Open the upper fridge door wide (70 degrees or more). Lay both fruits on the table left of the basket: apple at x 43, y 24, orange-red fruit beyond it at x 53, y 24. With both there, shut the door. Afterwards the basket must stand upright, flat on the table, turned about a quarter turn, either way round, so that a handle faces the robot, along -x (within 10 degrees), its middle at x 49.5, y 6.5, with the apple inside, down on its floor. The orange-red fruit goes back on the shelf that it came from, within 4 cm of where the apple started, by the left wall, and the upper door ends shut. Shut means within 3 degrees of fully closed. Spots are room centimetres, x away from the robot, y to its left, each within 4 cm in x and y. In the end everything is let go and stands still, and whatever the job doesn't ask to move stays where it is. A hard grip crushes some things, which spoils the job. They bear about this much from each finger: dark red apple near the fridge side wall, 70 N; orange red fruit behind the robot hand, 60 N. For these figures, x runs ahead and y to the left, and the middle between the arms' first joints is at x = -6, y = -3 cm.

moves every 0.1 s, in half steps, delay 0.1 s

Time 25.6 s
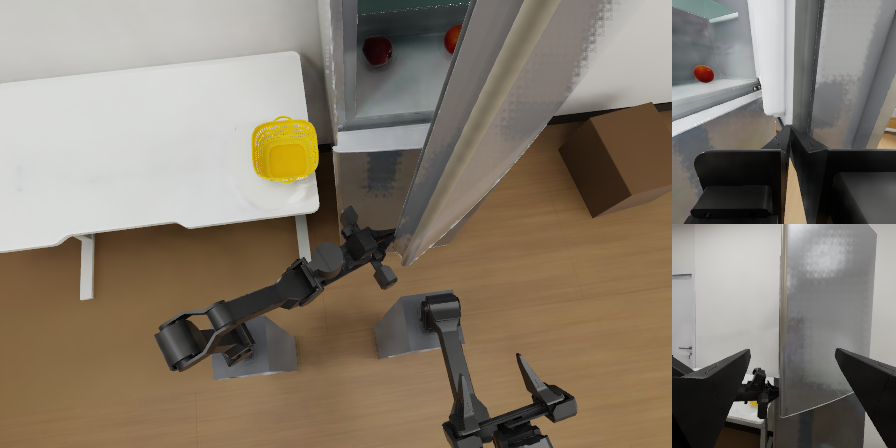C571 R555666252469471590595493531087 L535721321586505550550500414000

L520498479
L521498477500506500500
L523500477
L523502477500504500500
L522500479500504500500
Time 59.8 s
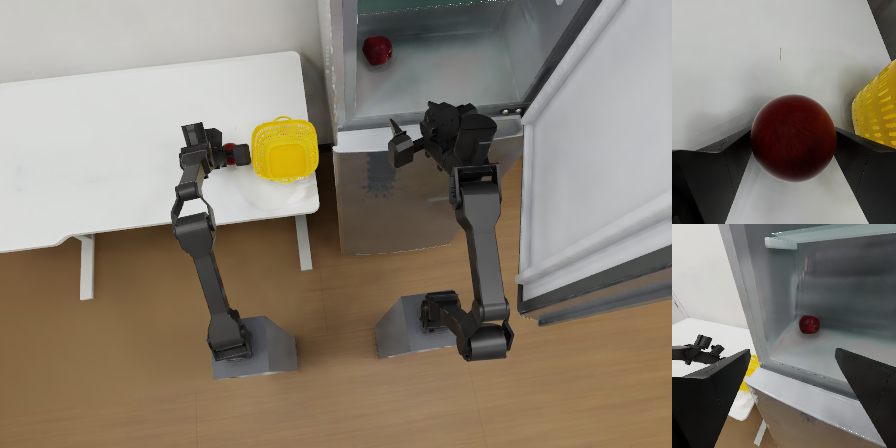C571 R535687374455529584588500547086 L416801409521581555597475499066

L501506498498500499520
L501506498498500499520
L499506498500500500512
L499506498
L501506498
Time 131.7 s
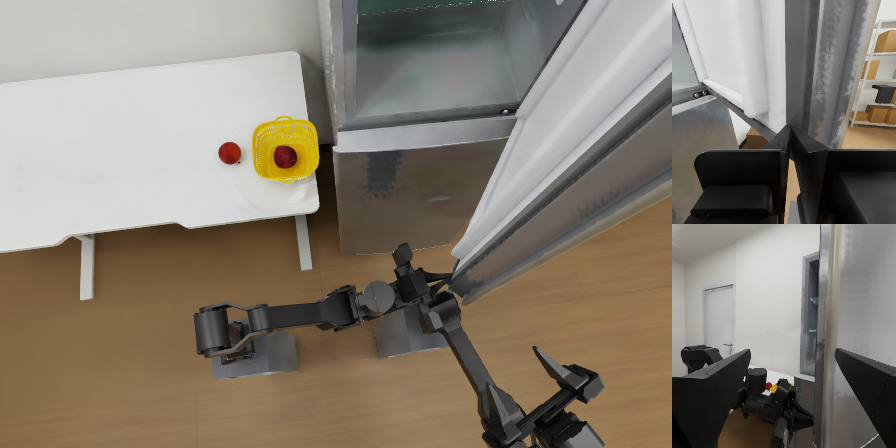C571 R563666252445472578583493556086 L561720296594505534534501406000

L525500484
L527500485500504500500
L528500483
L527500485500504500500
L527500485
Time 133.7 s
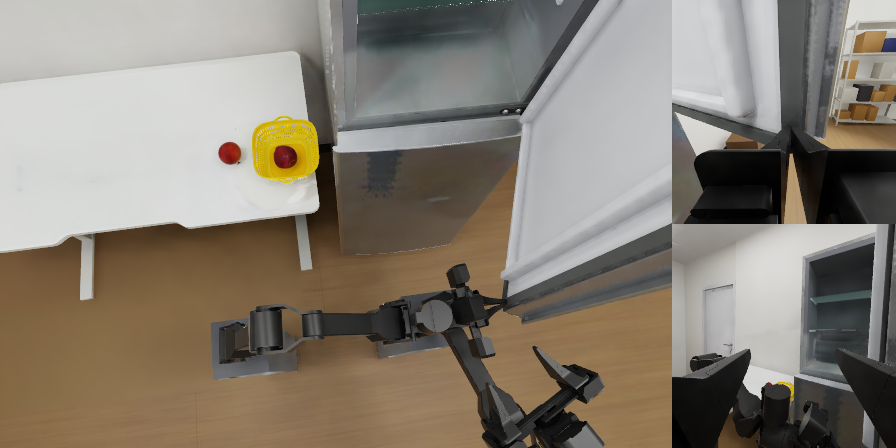C571 R563666252445472578583493556086 L589722283597505523523501403000

L528502489
L528502487
L528500489500504500500
L517500492
L477480494504502487500
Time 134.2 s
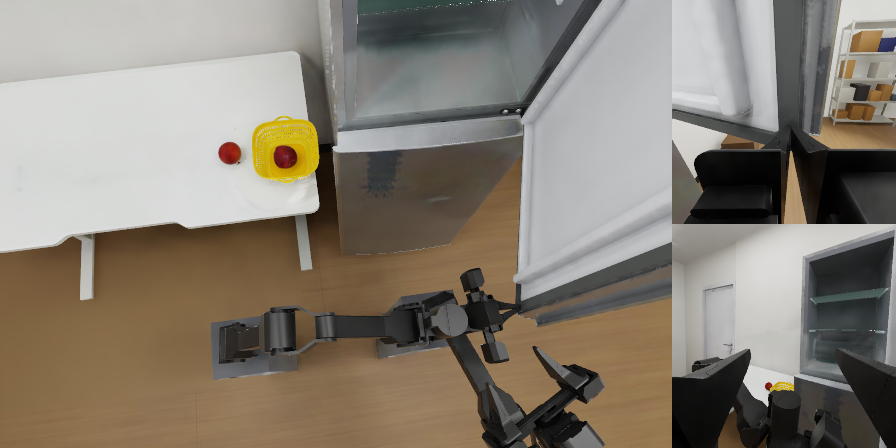C571 R563666252445472578583493556086 L595722281598506521521501402000

L442460490506500472500
L427450488507500467540
L425444487508500465540
L455470492504500478540
L484488498500500492540
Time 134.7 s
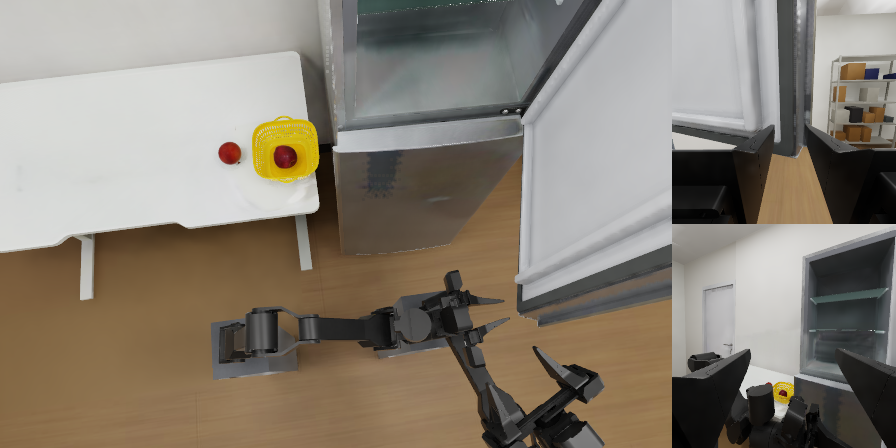C571 R563666252445472578583493556086 L583712278597482519520502402039

L500498500500500500538
L500500500500500500526
L500500500500500500505
L498496499
hold
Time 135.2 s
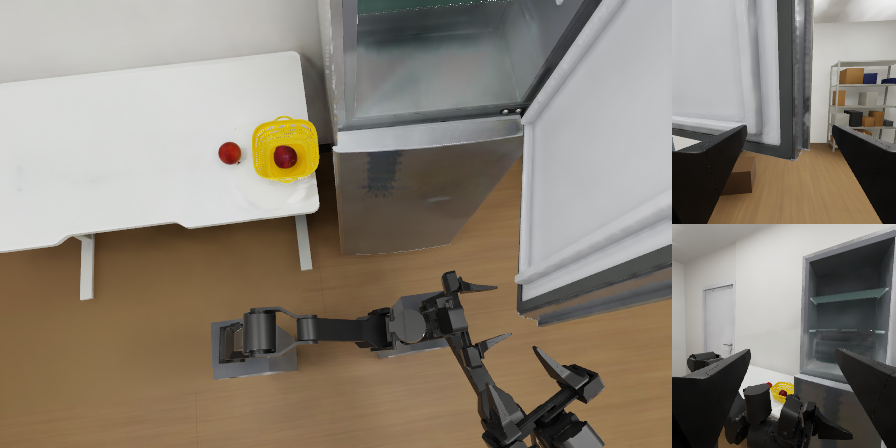C571 R563666252445472578583493556086 L582711278596481519520502402086

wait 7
L497502512501498502500
L485508546502492509500
L466514594502486515500
L442528635500478523500
L414536661498472531500
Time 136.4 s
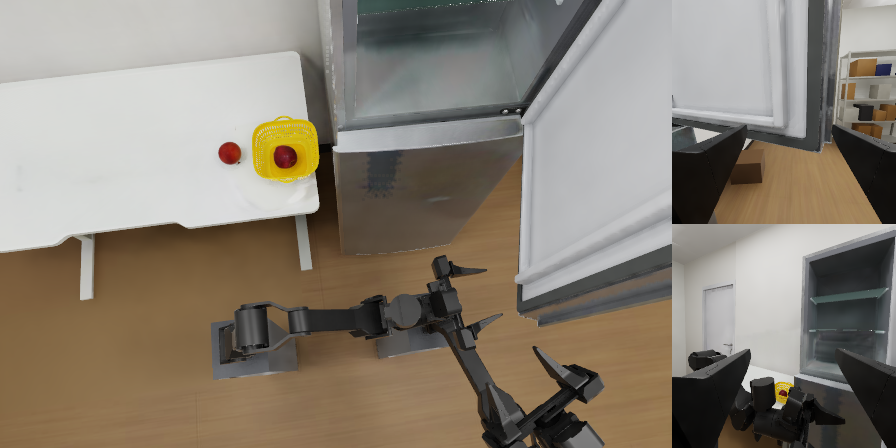C571 R563666252445472578583493556086 L577713291596488526526504404086

L384548673494466536500
L353556673490464537500
L325568661484462537500
L307572634478462535500
L299574604474462532500
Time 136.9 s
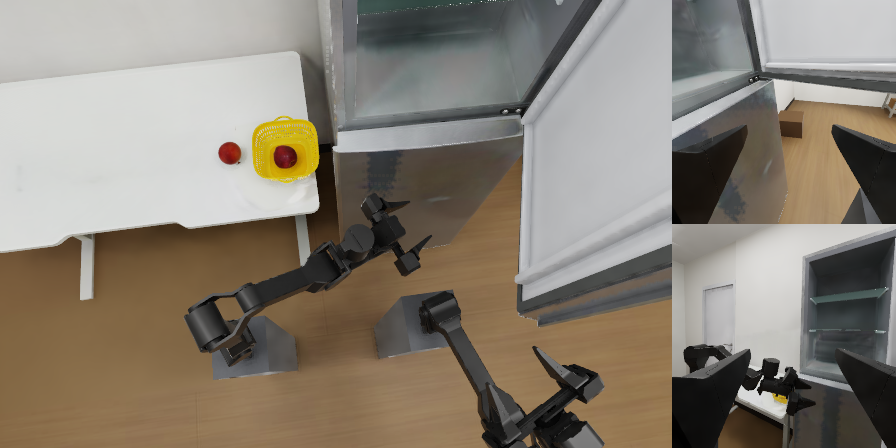C571 R563666252445472578583493556086 L546725330585516551550507414086

L304574570472464527500
L316572543471466521500
L339566518473470515500
L369554501476476512500
L407538493481482507500
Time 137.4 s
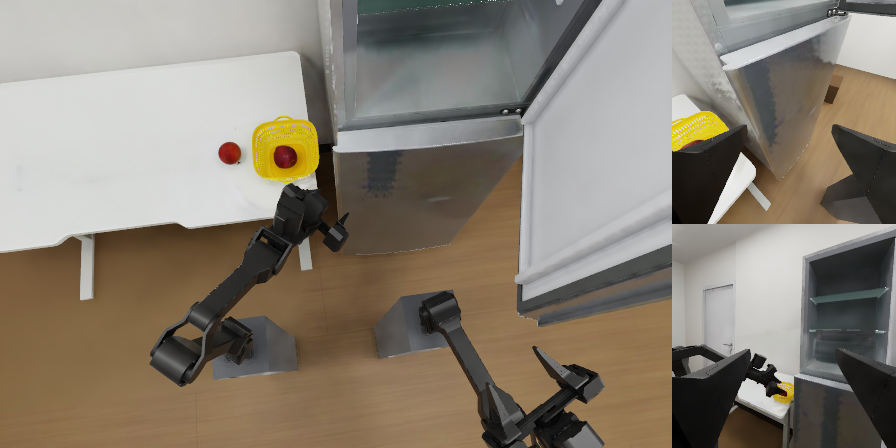C571 R563666252445472578583493556086 L495743346558548566575501434086

L446522493489490503500
L478510496
L496500499
hold
hold
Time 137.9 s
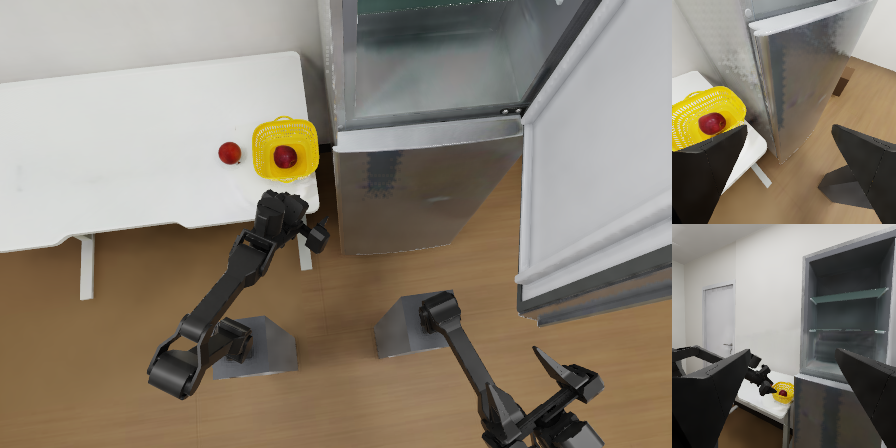C571 R563666252445472578583493556086 L485747345553554566579498438086

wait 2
L498500508
L492500523498496501500
L480502544493490502500
L467506566489486503500
L454514585485482502500
L441520600483478502500
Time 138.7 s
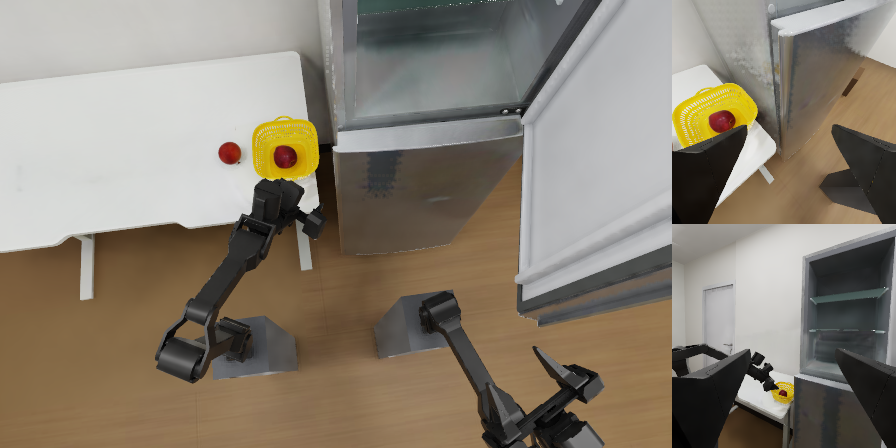C571 R563666252445472578583493556086 L480748355547558566583496445086

L424530610481476501500
L406540615477474500500
L392552613476474497500
L377566607476472496500
L370574595479472494500
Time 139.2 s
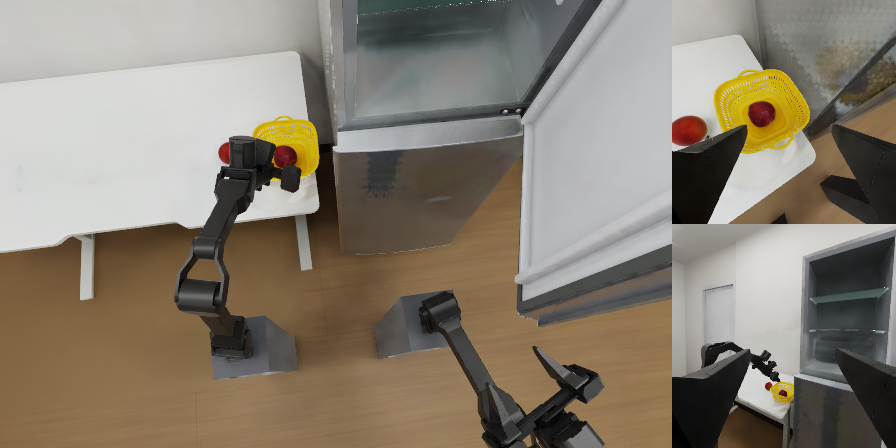C571 R563666252445472578583493556086 L458758383533570563593487466086

L364580581479472494500
L364582564481474495500
L370580549483478493500
L383574534486480492500
L403566521488484492500
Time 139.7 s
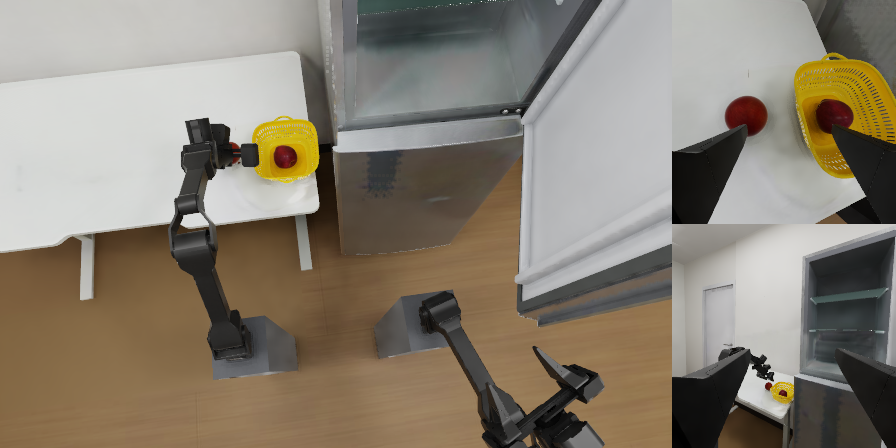C571 R563666252445472578583493556086 L425778399523579557597479491086

L428550511491488495500
L459530505495492496500
L487514503
L500504500
hold
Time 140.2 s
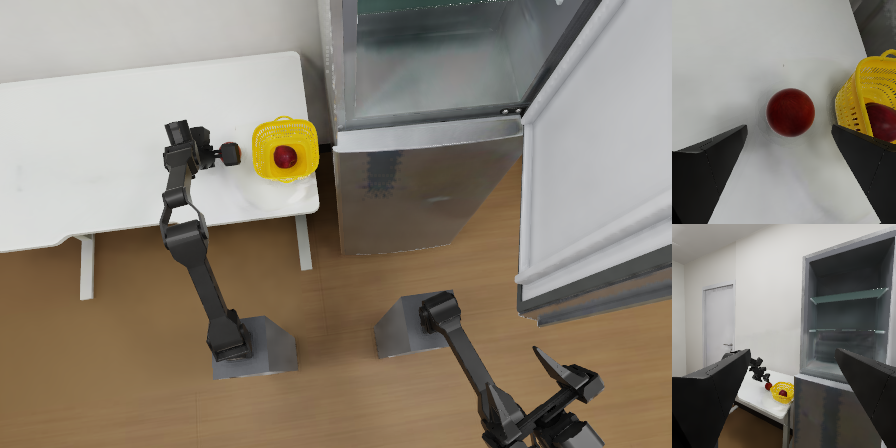C571 R563666252445472578583493556086 L412787401521581554597475500086

hold
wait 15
L504510507
L505520512500502500500
L508526515
L508524515500504500500
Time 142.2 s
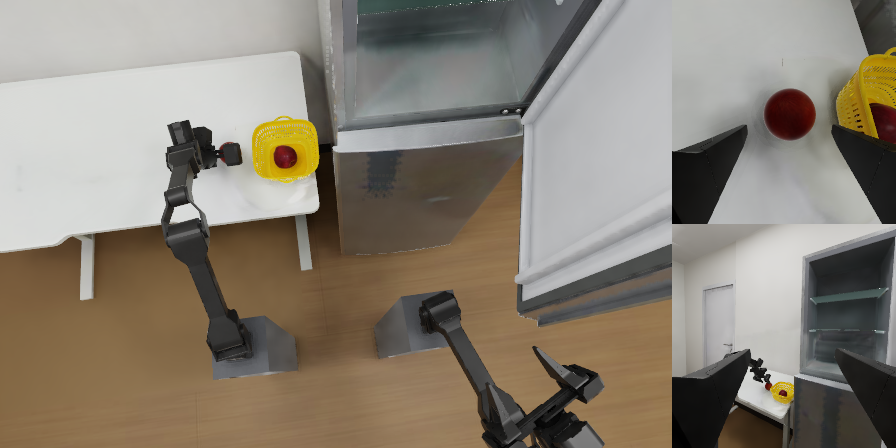C571 R563666252445472578583493556086 L413790403521581554597475499086

L508522517
L508524517
L507522519500502500500
L507524519
L506524516500504500500
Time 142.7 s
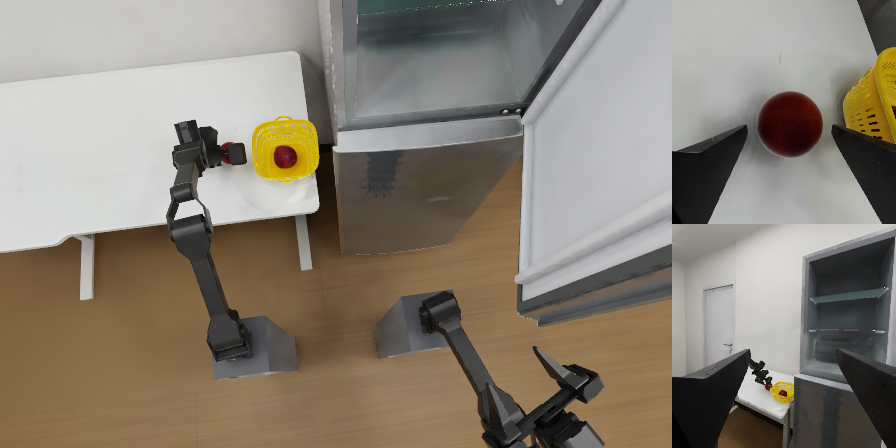C571 R563666252445472578583493556086 L415796407523581554597475497086

L506524516
L506522516
L504512509500502500495
L501504504499500502495
L499500502499500502491
